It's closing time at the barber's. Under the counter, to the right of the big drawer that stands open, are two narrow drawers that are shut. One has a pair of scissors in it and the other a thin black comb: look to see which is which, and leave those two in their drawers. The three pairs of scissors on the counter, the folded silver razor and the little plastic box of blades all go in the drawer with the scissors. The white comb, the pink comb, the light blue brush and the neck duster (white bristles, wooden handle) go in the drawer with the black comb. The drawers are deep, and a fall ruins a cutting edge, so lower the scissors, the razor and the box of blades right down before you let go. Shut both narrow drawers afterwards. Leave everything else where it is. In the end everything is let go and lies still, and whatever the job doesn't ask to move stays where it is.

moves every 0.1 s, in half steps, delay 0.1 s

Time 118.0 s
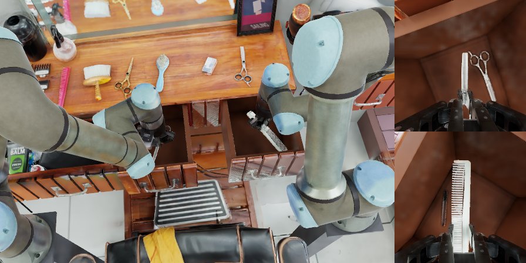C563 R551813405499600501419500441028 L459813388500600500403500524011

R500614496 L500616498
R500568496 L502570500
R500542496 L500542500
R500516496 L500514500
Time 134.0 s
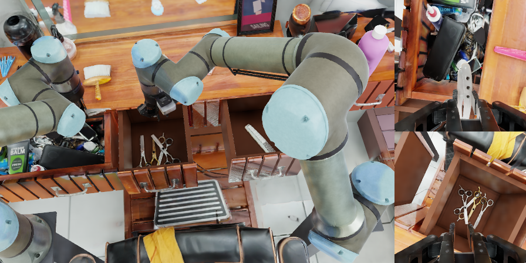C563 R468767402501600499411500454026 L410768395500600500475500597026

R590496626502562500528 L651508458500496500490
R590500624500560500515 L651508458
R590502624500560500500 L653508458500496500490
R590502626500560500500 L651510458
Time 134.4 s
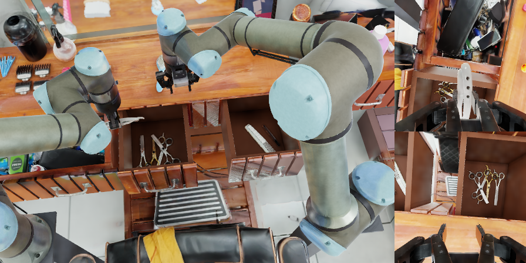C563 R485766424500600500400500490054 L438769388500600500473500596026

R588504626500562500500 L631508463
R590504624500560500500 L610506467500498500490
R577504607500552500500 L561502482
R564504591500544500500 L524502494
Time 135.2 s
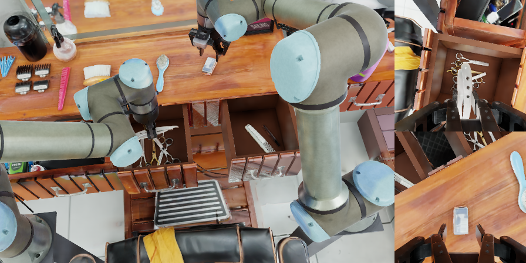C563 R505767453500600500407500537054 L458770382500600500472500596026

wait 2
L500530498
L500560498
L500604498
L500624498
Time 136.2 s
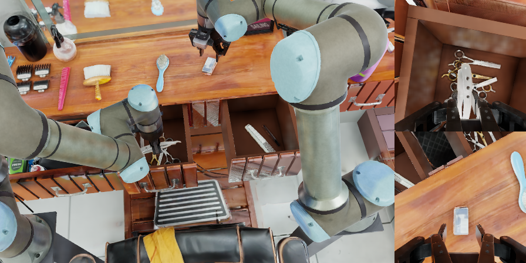C563 R505767453500600500407500537054 L458805382500600500472500596026

L498620498
L500598498
L502556500
L502534500
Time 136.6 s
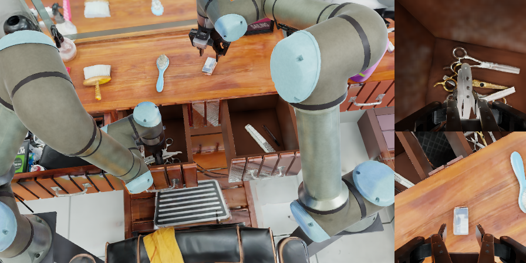C563 R505767453500600500407500537054 L458823382500600500472500596026

R498526500 L502512500
R498554502 L502510500
R500578500 L502504500
R500580500
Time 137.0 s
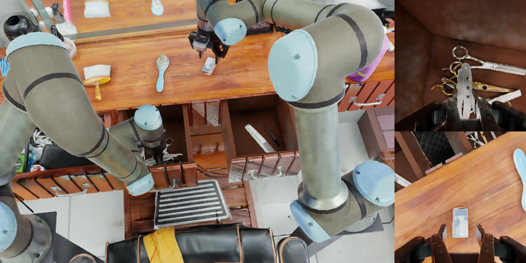C563 R504774453500600500407500537054 L458825382500600500472500596026

R502554498
R500530500
R502510498 L502500500500500500514
R500508500 L502500500500500500511
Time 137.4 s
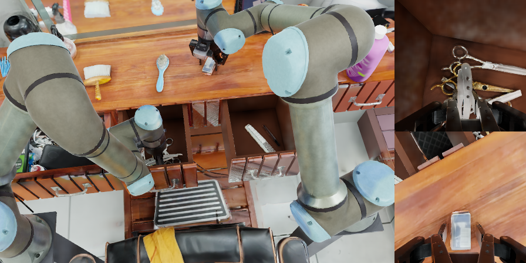C563 R505781453500600500407500537054 L458825382500600500472500596026

R500504500 L500466500500500500511
R500504500 L498434500500500500506
R502504500500500500486 L500384500
R502504502500500500486 L500364500
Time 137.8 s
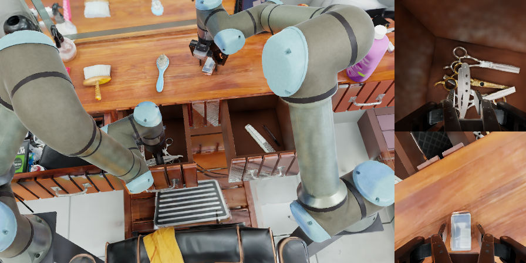C563 R505781453500600500407500537053 L458816382500600500472500596036

R500504500500500500472 L500346500
R500502500498500500485 L498348500
R500500500500500500483 L498348502
R500500502500500500488 L496348504500498498500
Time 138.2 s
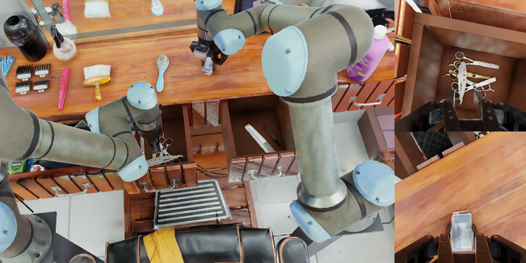C563 R505781453500600500407500537034 L458788381500600500472500596036

R498466500500500500466 L466364526500484498500
R498432496500498500466 L437384546500470500500
R468402470500492500466 L401432571500454500508
R438402444502484502490 L388466581500446500508
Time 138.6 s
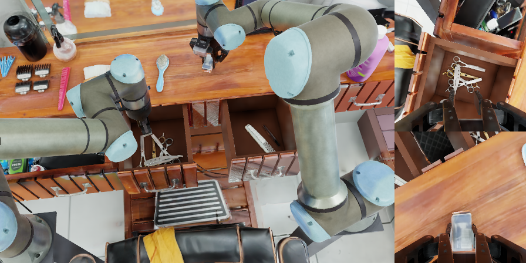C563 R504773452500600500407500536034 L449767388500600500458500591036

R404438413500476500490 L376498588500442500508
R394476403500472500490 L376502588500442500500
R385506394500470500490 L374504588500444500500
R387512392500472500490 L376502588502442500500
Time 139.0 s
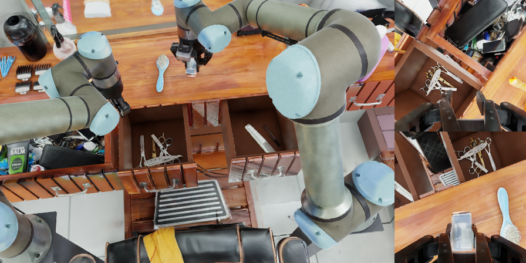C563 R485766435500600500402500520034 L426767404500600500428501569045

R387512394500472500490 L376502588500442500500
R387512394500472500490 L376502588500442500500
R387514394500470500490 L374502590500442500500
R387514392500470500490 L376504586500442502500
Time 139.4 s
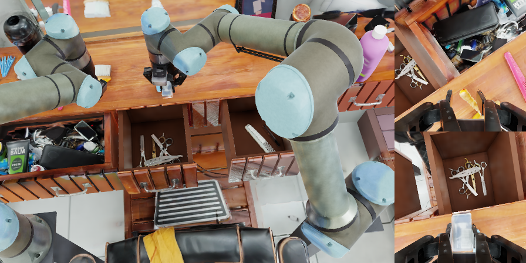C563 R465768416500600500400500502034 L404767420501600500408501539045

R402510409500476500490 L376504588500442502500
R419508422500480500490 L376504586500444500500
R455504459500490500490 L393502575500452500500
R481502481 L410502560500460500500
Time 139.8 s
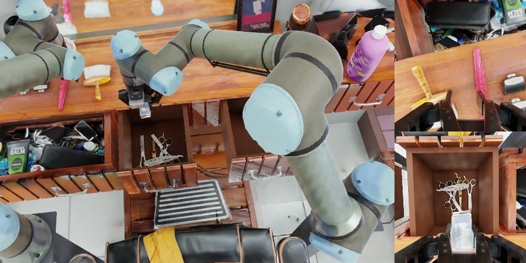C563 R449770401500600500401500489034 L382768436500600500400500505045

L452502533500478500500
L477502514500490500500
hold
hold
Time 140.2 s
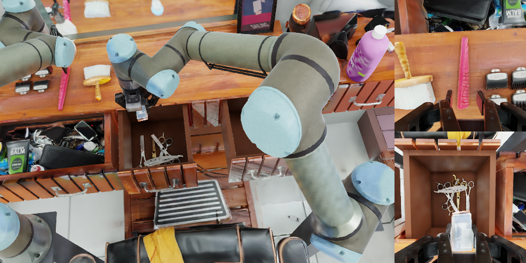C563 R450770401500600500401500489034 L376768440500600500400500495045

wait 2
R500530500
R500560500
R500604500
R500626500
R502642500
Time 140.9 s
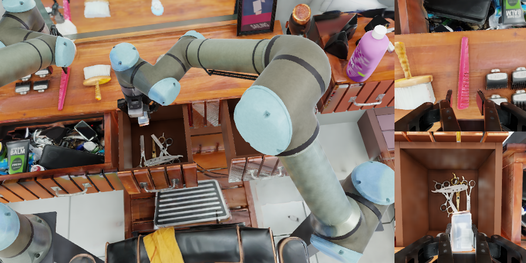C563 R449784401500600500401500489034 L376768440500600500400500495045

R502642500
R502642500
R500642500
R502620500 L498526498
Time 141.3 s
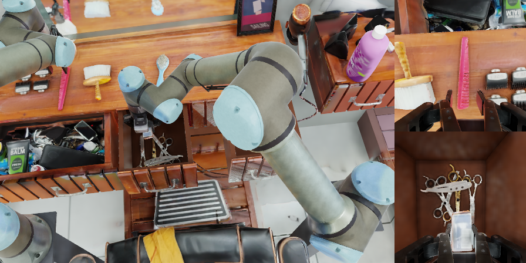C563 R449810401500600500401500489034 L376768440500600500400500495045

R502600500 L498554496
R500558500 L496576494
R498536500 L497576492
R498512500 L496552494
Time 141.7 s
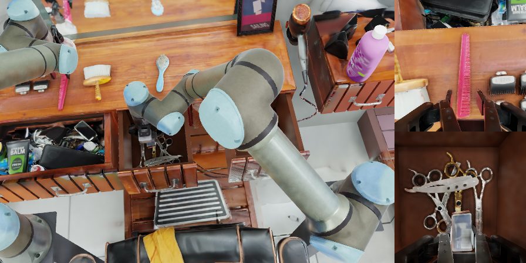C563 R450823401500600500401500489034 L376779439500600500400500495045

R498510500 L498526496
R498506500 L498506500
R500506500 L500504500
L498502498
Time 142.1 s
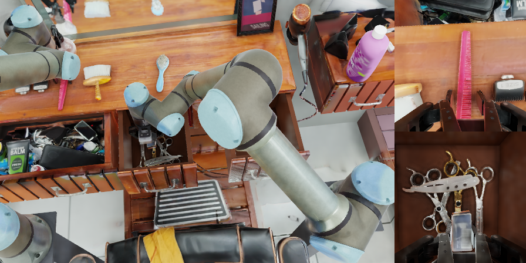C563 R450824401500600500401500489034 L376782439500600500400500495045

L500500498
R500502500500498500514 L500500500500500500484
R500502500500498500511 L500500502500500500484
R500466500500500500511 L500500500500500500469
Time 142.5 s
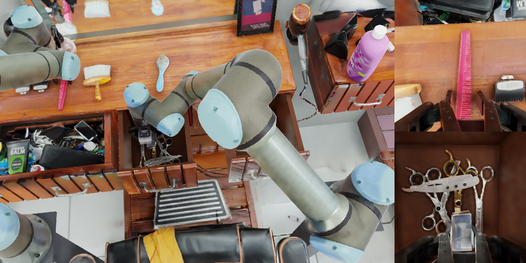C563 R450824401500600500401500488039 L376782439500600500400500495031

R500428500500500500505 L500500500500500500483
R500376500 L500500498500500500482
R498352502 L500500500500500500486
R498336500 L502466498500500500476
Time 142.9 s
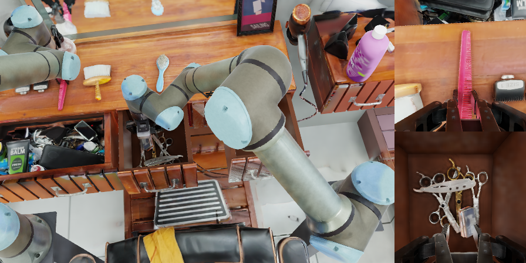C563 R450807401501600500401500489045 L376782439500600500400500495025

R498334500 L504430498500500500476
R504334502 L543400493500504500476
R510336503 L581400485500506500490
R554362504 L626438476500510500490
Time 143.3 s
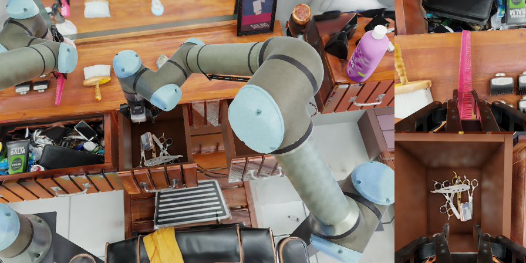C563 R451779401501600500401501489045 L382768437500600499400500497025

R592384506 L642472472502510500490
R636430505 L654502468500512500490
R646456506 L654502468500512500490
R656478507 L652504468500512500490
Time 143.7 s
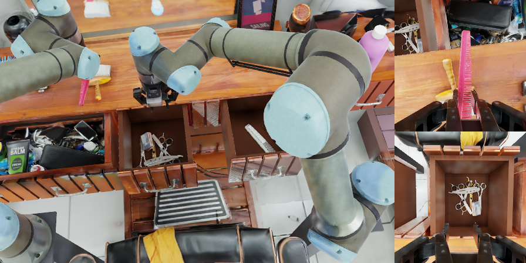C563 R472764402501600500401500489045 L408765432500600500400500504025

R656478507 L654506468500512500490
R658480507 L654506468500512500490
R656480507 L654506468500512500490
R656480507 L655506466500512500490
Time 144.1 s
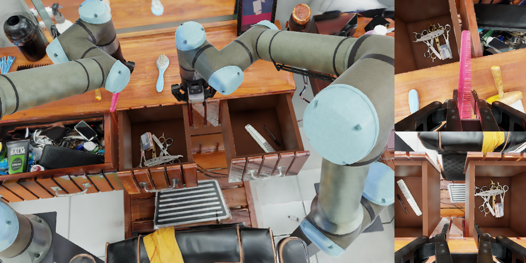C563 R500761403500600500401500489045 L436766426500600500401500512025

R656480507 L654506468500512500490
R658480507 L654506468500512500490
R658480507 L654506468500512500490
R658482507 L655506466500510500490
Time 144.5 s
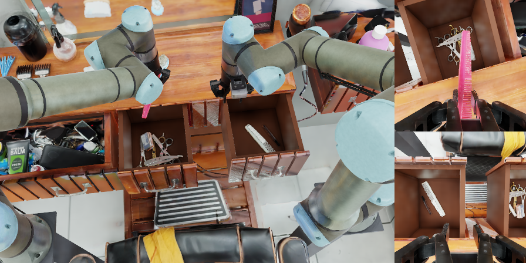C563 R529758404500600500401500489045 L464767420500600500402500519025

R658482507 L654506468500510500490
R658482507 L653508466500512500490
R658482505 L654506468500512500490
R656482505 L655506466500512500490
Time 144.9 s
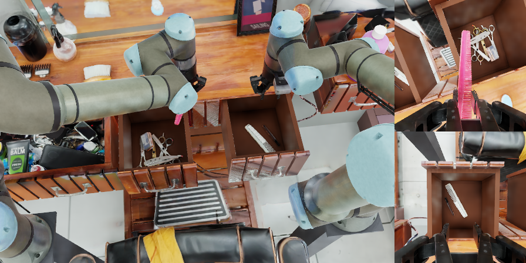C563 R557755405500600500401500489045 L492768414500600500403500526025

R656482505 L654506468500512500490
R656482505 L653508466500512500490
R658482505 L655508466500512500490
R636484505 L655508466500510500490
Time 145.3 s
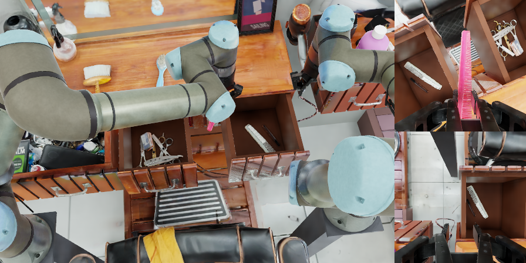C563 R586752406500600500401500489045 L520769408500600500406500533025

R614488504 L652508468500512500490
R560494502 L630506473500510500490
R526496502 L610506475500510500490
L561504486
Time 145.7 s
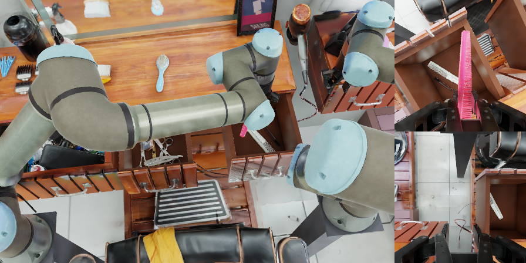C563 R600751407500600500401500489045 L544770403500600500408500539025

L528502494
hold
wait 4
L500534502
L502566502
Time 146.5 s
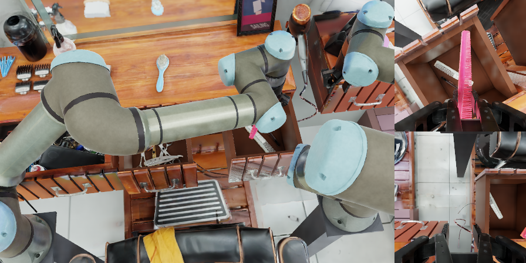C563 R600750407500600500401500489045 L548771402500600500409500540025

L502612502
L500632502
L498650500
L498650500
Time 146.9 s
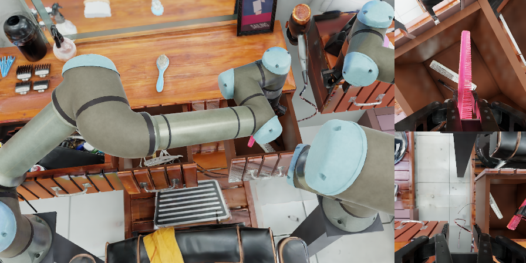C563 R600750407500600500401500489045 L548793403500600500409500540025

L498650500
L498650500
L498628500
L500606500
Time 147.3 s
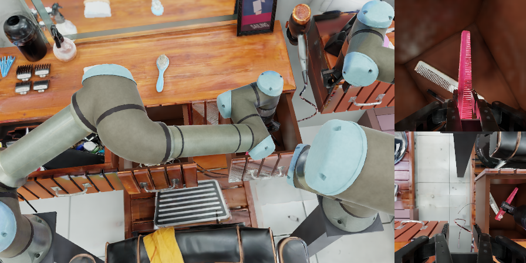C563 R600750407500600500401500489045 L548820403500600500409500540025

L500562500
L500536500
L500512500
L500510500
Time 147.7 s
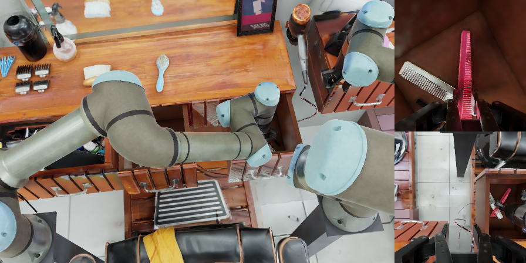C563 R600750407500600500401500489045 L548828403500600500409500540025

L502504500
hold
L502500500500498500514
L500500500500498500509
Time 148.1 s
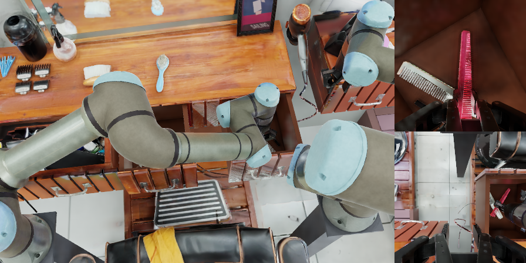C563 R600750407500600500401500489045 L548829403500600500408500540025

L500466500500500500509
L500432500
L500380500
L500358500
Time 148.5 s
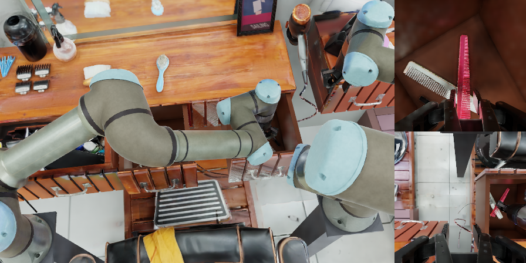C563 R600750407500600500401500489045 L548819403500600500409500540034

L500342500
L500342500
L500340500
L500338502
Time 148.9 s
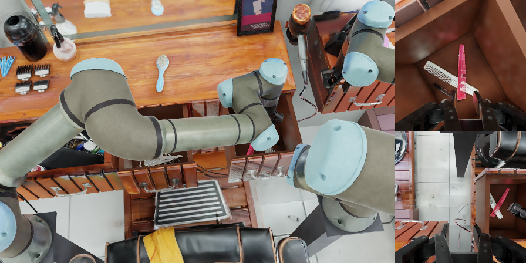C563 R600750407500600500401500489045 L547791403500600500409500540034

R467504508500502500490 L469352508500496500500
R433508518500504500490 L439366514500492500500
R386514530500504500491 L390412523500486500540
R367518537500504500500 L368448527502484498540
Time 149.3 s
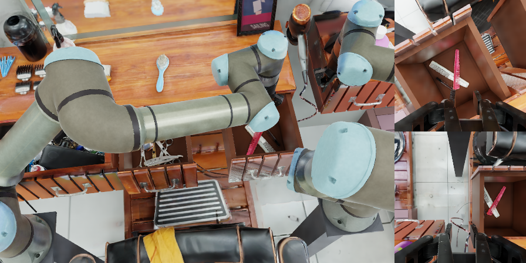C563 R590751409500600500400500490035 L538767405499600499407500537034

R351520542500504500500 L348482532500482500540
R353520542500506500500 L350486532500482500533
R351520540498506500500 L350492532500480500521
R353520540498506500500 L350492530502480498509
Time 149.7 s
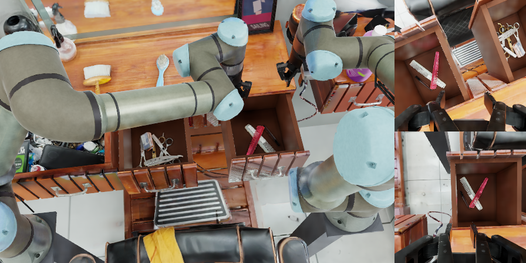C563 R563755417500600500400500493035 L511765410499600499403500526078

R351520540500506500500 L348492532500480498500
R353520540 L348492532500482500500
R351520540500506500500 L348492530500482500500
R351520542 L350492530500482500500
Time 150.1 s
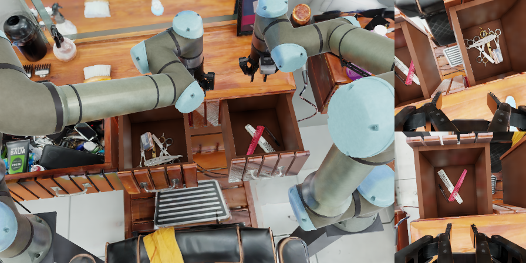C563 R536758424500600500400500496035 L483764416500600500401500515079

R351522540498506500500 L348492532500482500500
R351522540500506498500 L350492532500482500500
R353522540500508500500 L348492530502482500500
R353522540500506498500 L348492532502482498500
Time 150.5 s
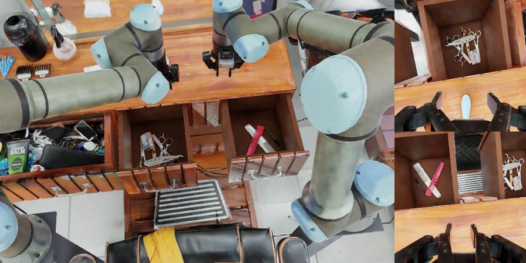C563 R509761432500600501400500500035 L456763421500600500400500503079

R353522538498506500500 L348494532500482500500
R351522538 L348494532500482500500
R353522540500506500500 L350494530500482500500
R353524540 L348494528500482500500
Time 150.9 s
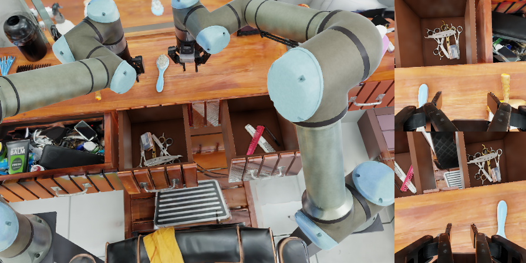C563 R482764439500600500400500503035 L428763427500600500400500492079

R373522534500506500500 L370494525500484500500
R396518529 L390494521500488500500
R443512514 L441496512500494500500
R476508506 L474498504
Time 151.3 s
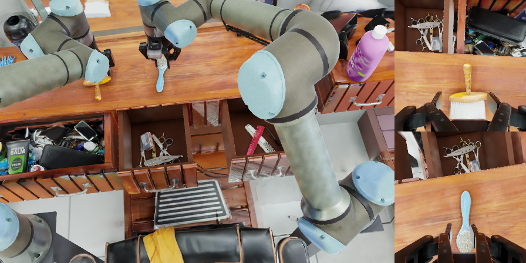C563 R462767445499600500400499506035 L408762431500600500401500484079

R502506498
R502506500
R502504500
hold
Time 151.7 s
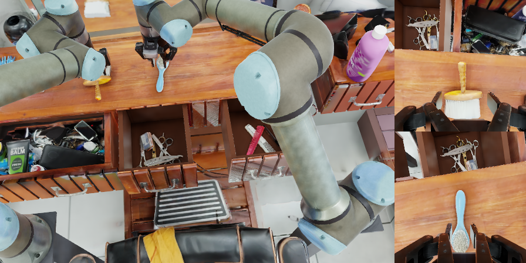C563 R462767445500600500400500506035 L408762431499600500401499484079

hold
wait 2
R498528500
R498556500
R498576500
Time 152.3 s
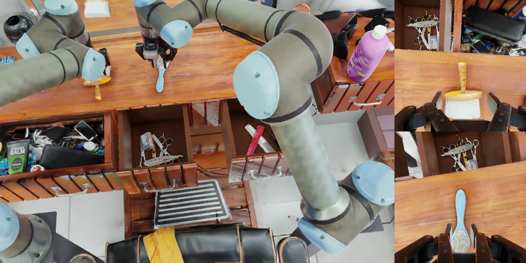C563 R462772445500600500400500506035 L408762431500600500401499484079

R498576500
R498550500
R498528498
R498504498
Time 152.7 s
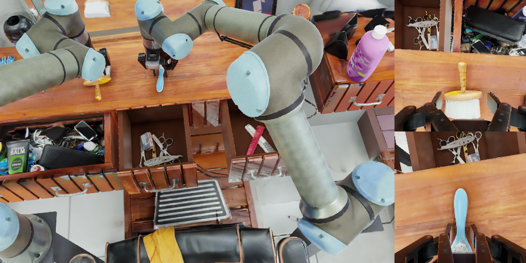C563 R462781445500600500400500506035 L408762431500600500401499484079

R498504498
hold
hold
R500500500500502500490
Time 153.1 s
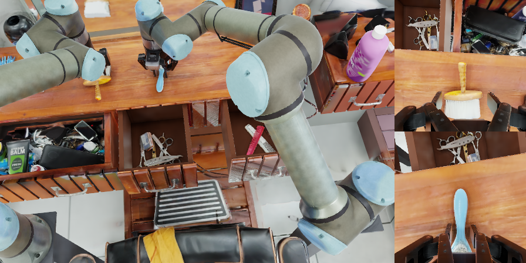C563 R461782445500600500400500506035 L408762431500600500401499484079

R500500500500502500490
R500500500500500500476
R500500500500500500485
R500500500500500500483
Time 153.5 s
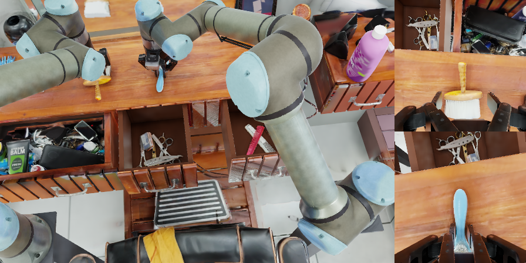C563 R461782445500600500400500506019 L408762431500600500401499484079

R500500500500500500488
R500480500500500500481
R500460500500500500481
R500428500500500500481
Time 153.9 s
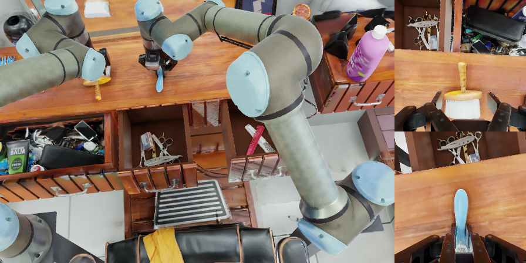C563 R462780445500600499400500506019 L408762431500600500401499484079

R498410502
R498414502
R498426502
R498456502
